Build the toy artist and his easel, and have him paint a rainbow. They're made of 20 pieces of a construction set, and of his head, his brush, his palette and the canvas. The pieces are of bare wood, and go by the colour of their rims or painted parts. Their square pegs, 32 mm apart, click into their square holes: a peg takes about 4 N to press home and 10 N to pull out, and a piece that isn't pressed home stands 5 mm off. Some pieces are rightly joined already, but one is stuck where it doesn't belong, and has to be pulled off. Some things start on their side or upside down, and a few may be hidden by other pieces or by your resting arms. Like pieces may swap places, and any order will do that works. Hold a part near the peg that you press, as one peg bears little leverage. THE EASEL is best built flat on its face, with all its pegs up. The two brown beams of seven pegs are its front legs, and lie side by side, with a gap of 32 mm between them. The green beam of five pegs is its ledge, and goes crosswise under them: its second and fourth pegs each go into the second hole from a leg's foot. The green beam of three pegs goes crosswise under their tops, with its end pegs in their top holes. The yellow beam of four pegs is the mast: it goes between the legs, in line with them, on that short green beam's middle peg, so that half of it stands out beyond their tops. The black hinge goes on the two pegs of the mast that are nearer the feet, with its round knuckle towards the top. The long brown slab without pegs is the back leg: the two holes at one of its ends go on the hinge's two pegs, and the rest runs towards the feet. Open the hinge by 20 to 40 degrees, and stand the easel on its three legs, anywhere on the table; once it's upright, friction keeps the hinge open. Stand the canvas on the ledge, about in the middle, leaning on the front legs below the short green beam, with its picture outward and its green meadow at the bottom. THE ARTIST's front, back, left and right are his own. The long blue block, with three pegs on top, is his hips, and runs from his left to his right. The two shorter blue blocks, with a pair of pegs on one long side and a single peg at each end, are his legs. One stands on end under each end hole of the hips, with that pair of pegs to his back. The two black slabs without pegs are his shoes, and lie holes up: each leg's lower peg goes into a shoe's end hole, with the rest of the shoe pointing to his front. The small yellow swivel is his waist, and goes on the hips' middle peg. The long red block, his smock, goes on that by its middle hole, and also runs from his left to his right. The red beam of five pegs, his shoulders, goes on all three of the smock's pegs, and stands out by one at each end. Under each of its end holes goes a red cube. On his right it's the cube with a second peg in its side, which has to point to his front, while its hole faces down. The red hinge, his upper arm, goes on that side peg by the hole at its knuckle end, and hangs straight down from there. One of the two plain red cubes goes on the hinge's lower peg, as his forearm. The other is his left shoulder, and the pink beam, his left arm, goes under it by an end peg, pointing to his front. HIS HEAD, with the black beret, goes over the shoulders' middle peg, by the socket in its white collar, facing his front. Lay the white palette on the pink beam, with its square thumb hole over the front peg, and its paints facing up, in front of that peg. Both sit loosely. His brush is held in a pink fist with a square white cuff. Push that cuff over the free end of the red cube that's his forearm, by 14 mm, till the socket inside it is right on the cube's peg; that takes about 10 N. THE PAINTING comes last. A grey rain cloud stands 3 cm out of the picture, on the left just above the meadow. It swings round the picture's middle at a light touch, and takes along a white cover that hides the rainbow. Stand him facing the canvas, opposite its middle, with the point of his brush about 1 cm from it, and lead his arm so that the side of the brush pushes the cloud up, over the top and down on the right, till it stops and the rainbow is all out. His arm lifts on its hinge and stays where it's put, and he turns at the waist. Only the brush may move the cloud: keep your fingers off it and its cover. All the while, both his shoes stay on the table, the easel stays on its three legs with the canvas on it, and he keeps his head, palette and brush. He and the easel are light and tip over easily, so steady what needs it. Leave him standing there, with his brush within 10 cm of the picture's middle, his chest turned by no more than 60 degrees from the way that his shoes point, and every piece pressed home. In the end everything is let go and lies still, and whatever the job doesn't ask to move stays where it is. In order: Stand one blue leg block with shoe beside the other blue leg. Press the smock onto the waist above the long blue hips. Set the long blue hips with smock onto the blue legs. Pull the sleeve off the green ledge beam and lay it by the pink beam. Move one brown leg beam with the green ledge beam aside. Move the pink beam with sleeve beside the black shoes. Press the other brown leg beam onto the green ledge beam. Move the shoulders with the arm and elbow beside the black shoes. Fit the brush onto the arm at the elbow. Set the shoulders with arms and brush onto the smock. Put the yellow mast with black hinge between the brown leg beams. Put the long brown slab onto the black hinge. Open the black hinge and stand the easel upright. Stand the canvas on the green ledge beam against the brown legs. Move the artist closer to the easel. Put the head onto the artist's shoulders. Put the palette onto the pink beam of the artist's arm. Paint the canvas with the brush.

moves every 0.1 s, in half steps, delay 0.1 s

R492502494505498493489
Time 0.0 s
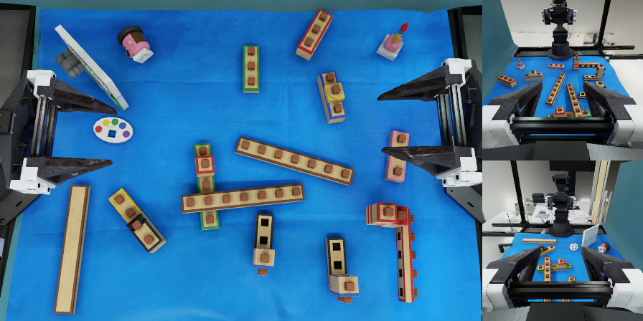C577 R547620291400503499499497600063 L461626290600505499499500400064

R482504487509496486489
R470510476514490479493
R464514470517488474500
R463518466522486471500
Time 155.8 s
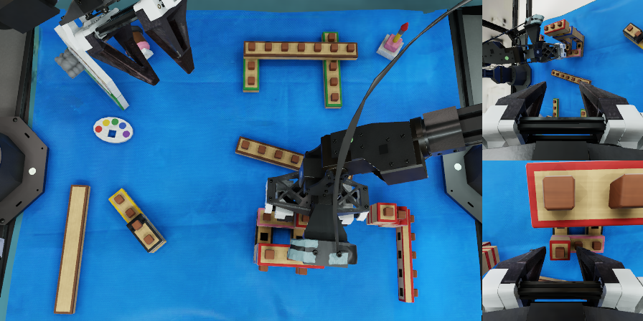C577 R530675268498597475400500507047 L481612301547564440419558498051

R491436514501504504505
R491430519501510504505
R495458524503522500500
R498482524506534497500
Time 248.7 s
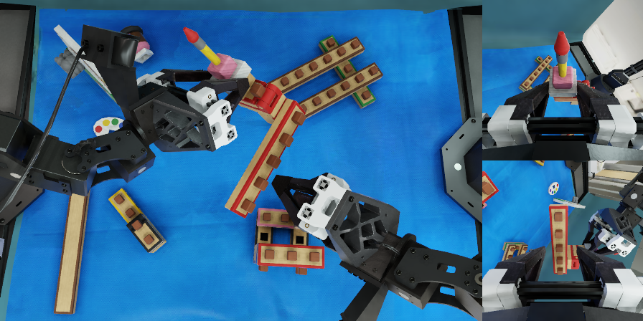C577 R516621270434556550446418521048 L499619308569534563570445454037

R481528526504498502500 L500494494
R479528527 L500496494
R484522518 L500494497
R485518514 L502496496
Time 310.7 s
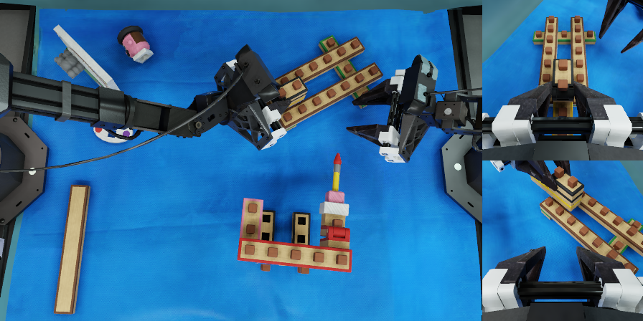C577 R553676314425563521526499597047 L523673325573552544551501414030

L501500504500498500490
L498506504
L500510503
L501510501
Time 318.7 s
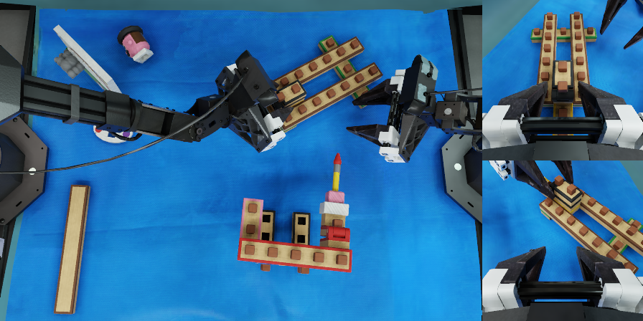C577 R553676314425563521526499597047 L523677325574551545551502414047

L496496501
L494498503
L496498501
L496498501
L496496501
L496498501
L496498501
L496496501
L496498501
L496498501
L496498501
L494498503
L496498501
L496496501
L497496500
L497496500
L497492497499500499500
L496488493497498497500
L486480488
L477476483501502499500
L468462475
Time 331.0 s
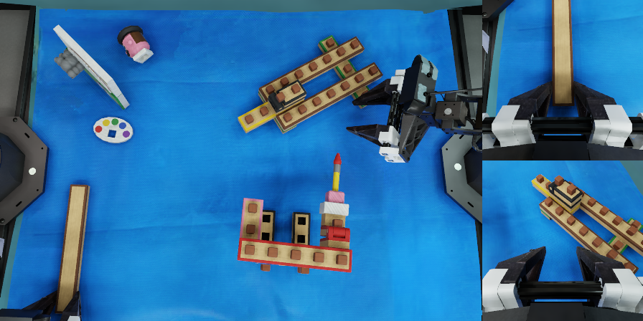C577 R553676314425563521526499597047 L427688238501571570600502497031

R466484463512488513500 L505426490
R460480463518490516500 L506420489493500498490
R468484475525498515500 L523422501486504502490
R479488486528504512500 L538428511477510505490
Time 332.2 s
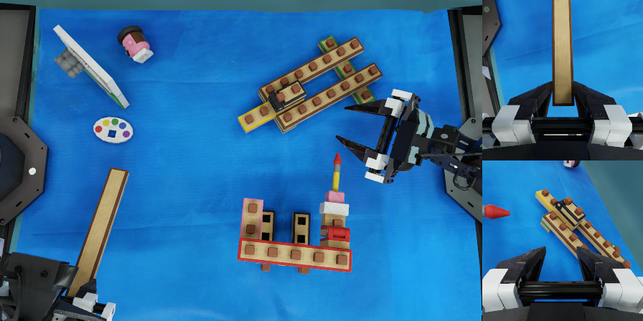C577 R548674309423547543525461588047 L443665246507588547598503481031

R518502508523508490500 L550464533479522489490
R517502504522506491500 L547468530481518491490
R514502503517504492500 L552468533483518488490
R515500505517504492500 L557468535486522485490
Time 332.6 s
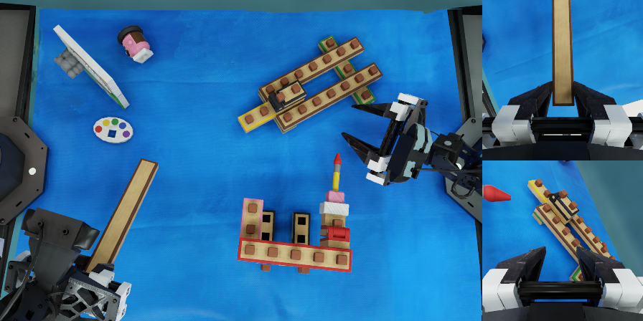C577 R551674310427545552526447581047 L451660252515592536595496471031

R515500505514504492500 L555470533488520484490
R511500500510502493500 L559470535491520484490
R508502500507502496500 L564470537494524484490
R507502499506500497500 L564472537495524483490
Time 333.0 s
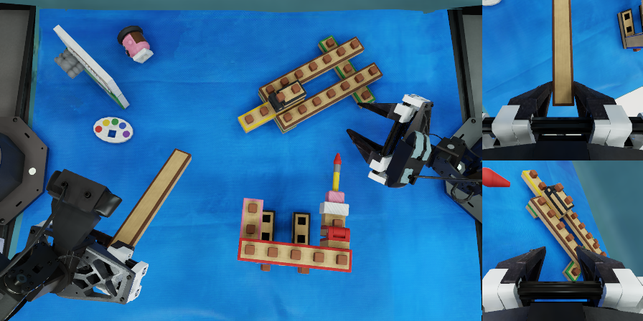C577 R554675311431544558525440576047 L460655259526593527590486460031

L569470537498522483490
L572470537501522483490
L575470537502520482490
L579470536505520482490
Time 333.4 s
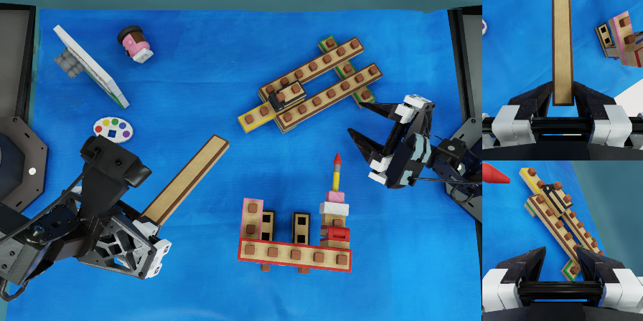C577 R554675312432543559526438574047 L471652267536591523583480449031

L582472536508522482490
L582478536508520485490
L581484537509520486490
L582488539510518488490
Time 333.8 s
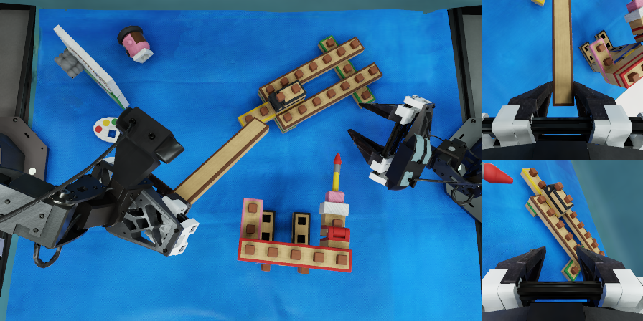C577 R554675311431543559525438575047 L482649275545587522575477438031

L578488534512518489490
L559488522507512490490
L550490516506510492490
L548490513506510492490
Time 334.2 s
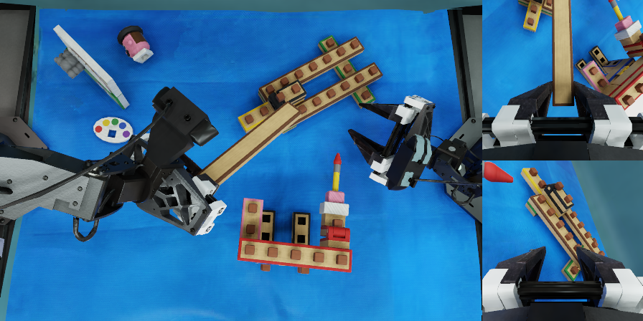C577 R554675311431543559525438574047 L492649282549584523570478432031

L548490513507510493490
L543490512506508492490
L539490510505508493490
L535490506505508493490
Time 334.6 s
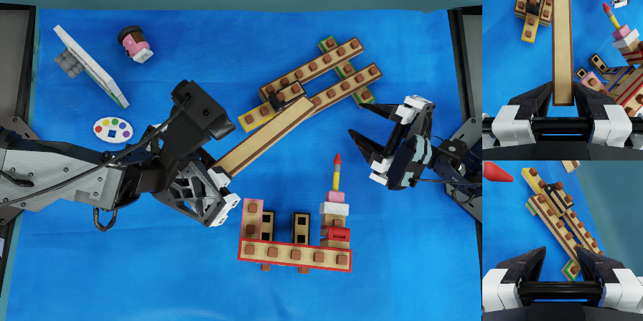C577 R554675311431543559525438574047 L497649285551582524567480429031

L532488506505508493490
L531488501503508494490
L531490504503506494490
L530488503502506493490
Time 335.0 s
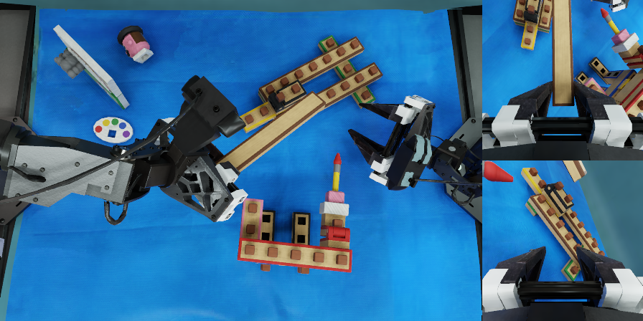C577 R554675311431543559525438574047 L499650287552582525565481426031

L526488498502504493490
L521486497502504493490
L519486494500504494490
L519486494499504493490
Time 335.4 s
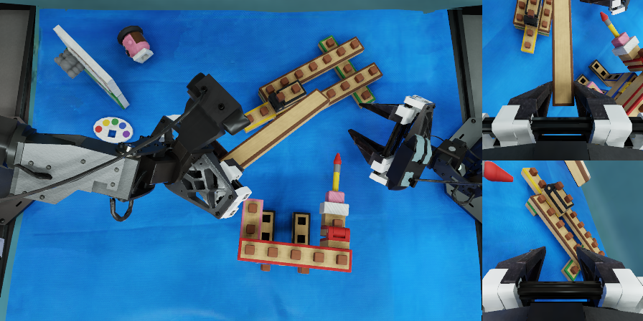C577 R554675311431543559525438574047 L500650288552581525564482426031

L519486494499504493490
L517486495500504494490
L516486494500504494490
L517486492500504494490
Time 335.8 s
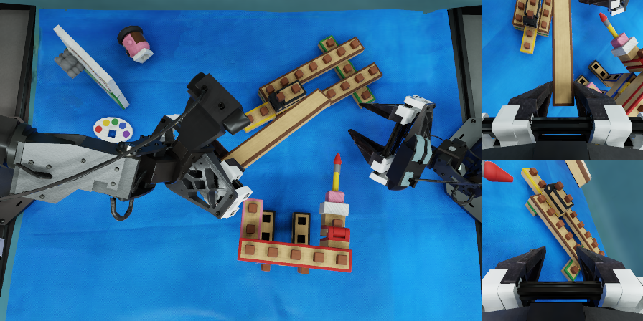C577 R554675311431543559525438574047 L501650288553581525564481426031

L516488494
L516486491500504494490
L516488494
L517486492500504494490
L517486492500504494490
L539492513505508493490
L558498533510512493490
L570500547513514493490
L574500554514514492490
L574500554516516491490
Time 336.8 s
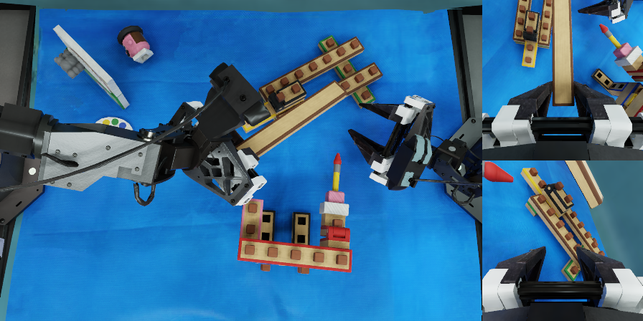C577 R554675311431543559525438574047 L508652294554580527560486421031

L571500554516514491490
L568500557514514492490
L566500559516514494490
L563500559514514492490
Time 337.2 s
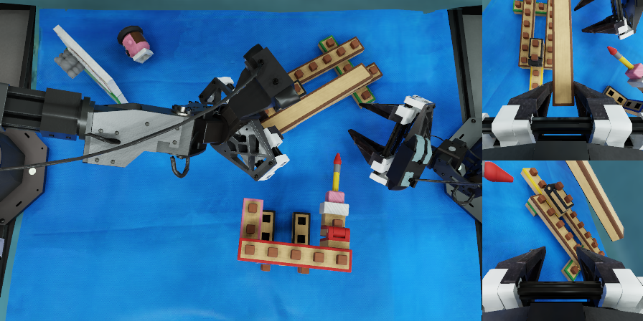C577 R554675311431543559525438574047 L517655305557577530553493416031

L558502560516514491490
L554500559516512491490
L544496541512510492490
L533498532507506493490
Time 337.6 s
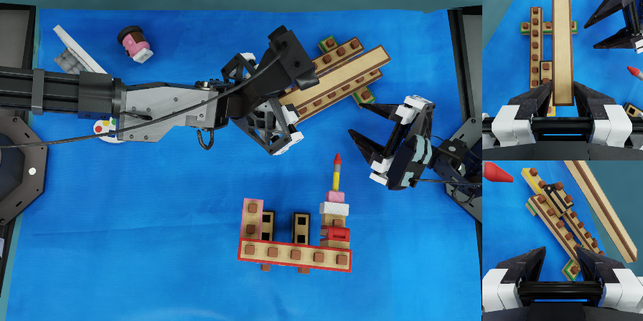C577 R554675311431543559525438574047 L524659316559574533548500412031

L526504522505504493490
L524498514503504492490
L519496515502502493490
L515500511502500493490
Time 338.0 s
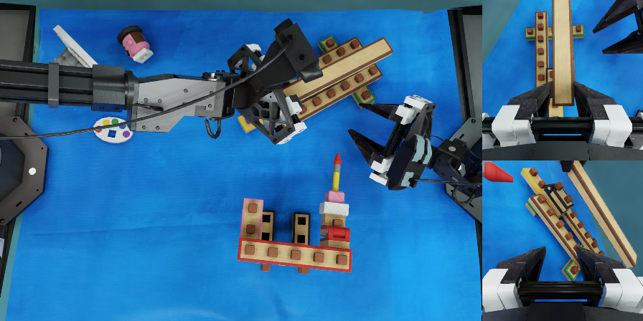C577 R554675311431543559525438574047 L525662321559573534547503412031

L514500512502500493490
L512502508500500494490
L511500503
L510500505
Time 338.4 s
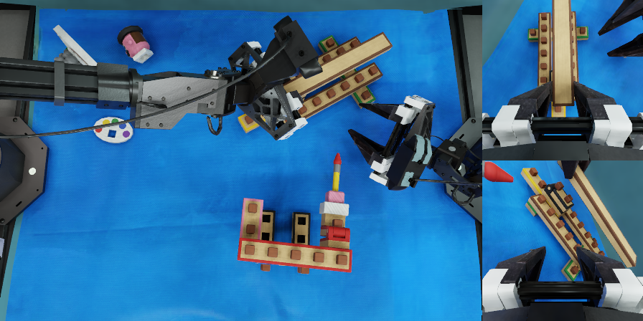C577 R554675311431543559525438574047 L526663323559572535549503413031

L510502502
L508504506
L508504503
L508498500
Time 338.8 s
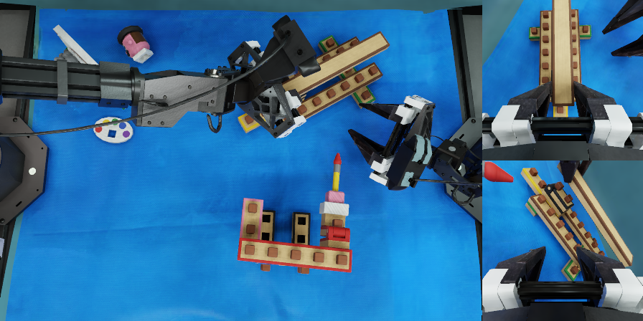C577 R554675311431543559525438574047 L526665324559572535549502413031

L510496496
L511494498
L512492495
L512492495
L512490495
L512492495
L510490496
L510492496
L512490495
L510492496
L510492496
L512492495
L509500498499500493490
L507506502499500493490
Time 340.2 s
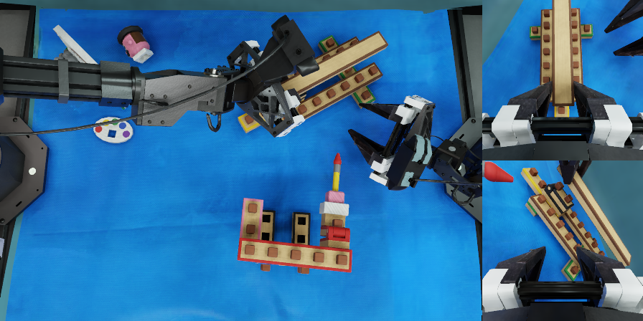C577 R554675311431543559525438575047 L525666325559572536550502413031

L507508502497502494490
L507506502497504494490
L506508503497504494490
L508508500498504491490
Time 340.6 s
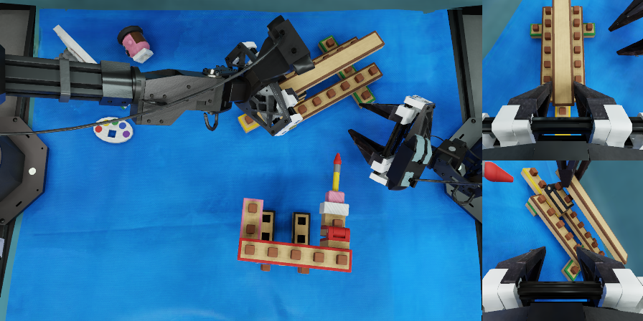C577 R554675311431543559525438575047 L525668326560572535550500413031

L509504498499502493490
L507500499500502497490
L509494495
L509492498
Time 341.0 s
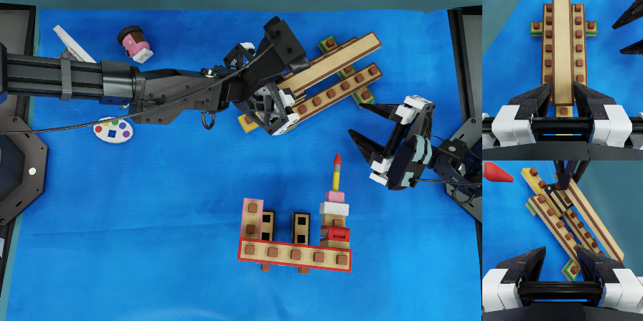C577 R554675311431543559525438575047 L524670327561572535550499414031

L510492496
L510490496
L511490498
L512490495
L512490495
L512490495
L513488496
L511490498
L512488495500504494490
L513488496
L512490495
L520482489502504493490
L530474483502508490490
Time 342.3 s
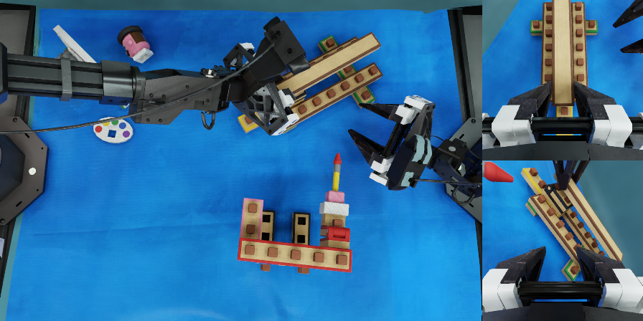C577 R554675311431543559525438575047 L524670327560572535550500413031

L530474483499508490490
L530474483499506490490
L526480484500506492490
L523480487500506492490
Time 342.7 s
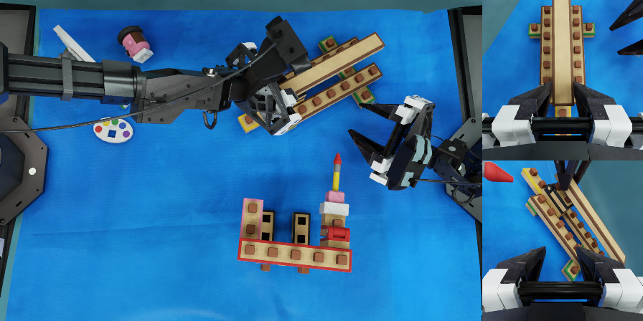C577 R554675311431543559525438575047 L525670326561571534549499413031

L517484489502504493490
L513490493500502494490
L509492495500502497490
L507494493
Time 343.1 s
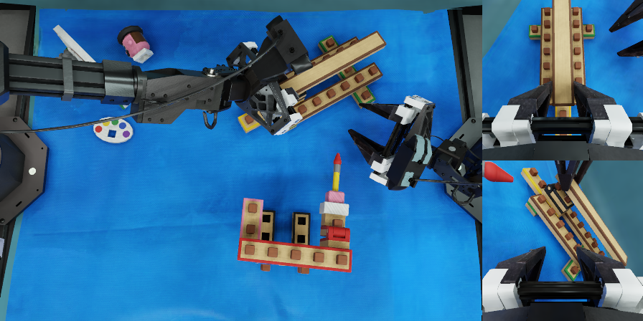C577 R554675311431543559525438575047 L525669326562571534549499413031

L510494493
L510492491
L509494492
L510492493
L512492492
L510492493
L512492492
L512492492
L512492492
L512492492
L512490492
L512490492
L512492495
L512490492
L512492492
L512490492
L510492493
L512490495
L510492493
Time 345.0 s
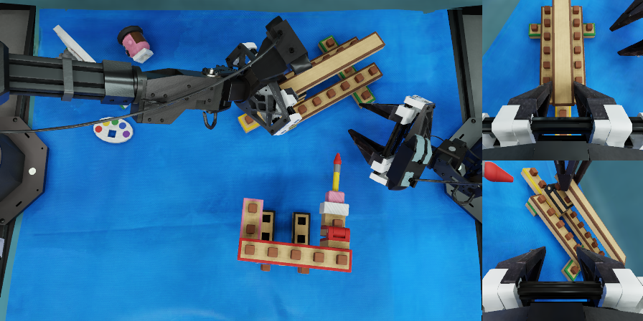C577 R554675311431543559525438575047 L525670326562571534550499413031

L510494493
L510492493
L510498493
L509502495501502499490
L509506495
L507508493499502499490
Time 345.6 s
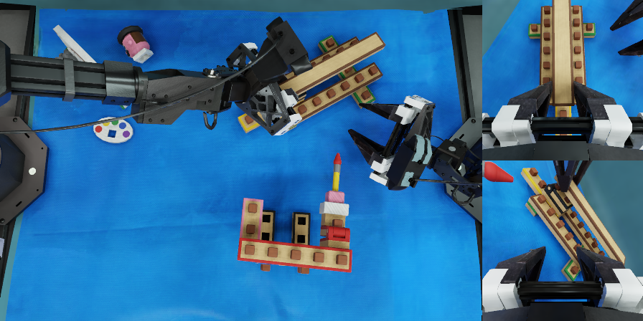C577 R554675311431543559525438575047 L525671327561571534549499413031

L507508490
L506508489
L502508496
L499512499499500501490
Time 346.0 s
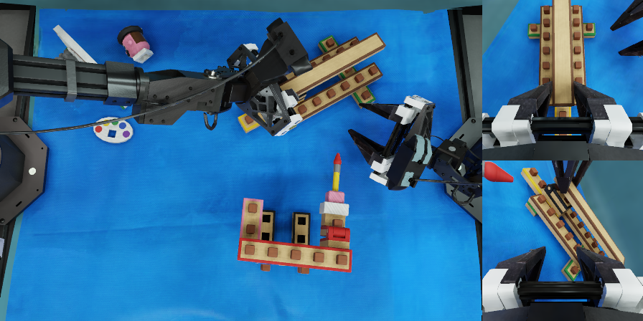C577 R554675311431543559525438575047 L526671326562571534549499413031

L500508500
L500510497
L500510497
L499512499
L500512497
L500510497
L499510499
L500510497
L500508497
L500508497
L499510499
L500508497
L500508497
L500508497
L500508497
L500510500
L500508497
L496514493498502504490
L495518486500502506490
L493506487500502503490
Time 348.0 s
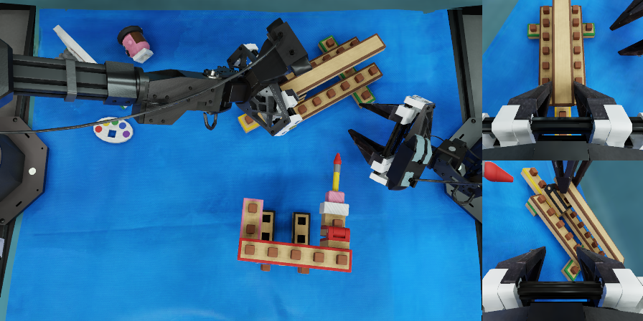C577 R554675311431543559525438575047 L526671326562571534549499413031

L493492487499502499490
L493492487
L495492488
L511478482500502494490
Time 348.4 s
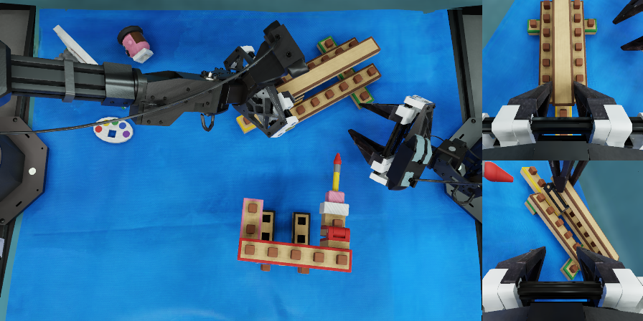C577 R554675311431543559525438575047 L524672326561572534549499413031

L521474475502504493490
L519484488502502496490
L518490502501502499490
L508498512501500499490
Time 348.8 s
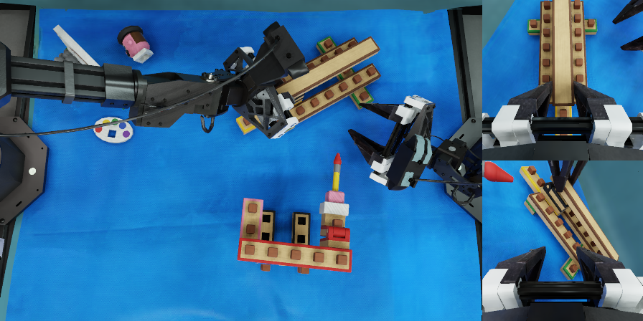C577 R554675311431543559525438575047 L524672326560572534550499413031

L496506517501498501490
L496506517
L497494503500502497490
L500480492500504494490
